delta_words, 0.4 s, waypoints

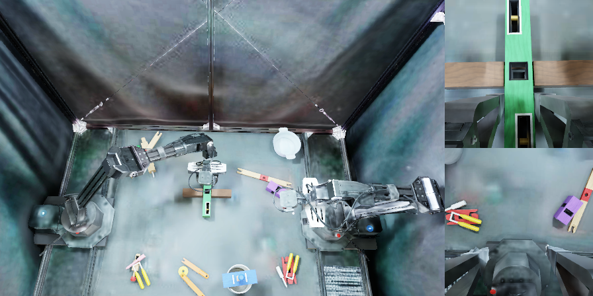R 294 978 251, -14 99 0, -2 -1 100, 61. L -21 1198 405, -2 86 -50, -100 0 3, 30. Camera 1228, 3 90 43, 100 -3 0

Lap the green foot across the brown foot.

R away 1 tipnear 1 L left 2 down 11 away 2 tipaway 0 close 30
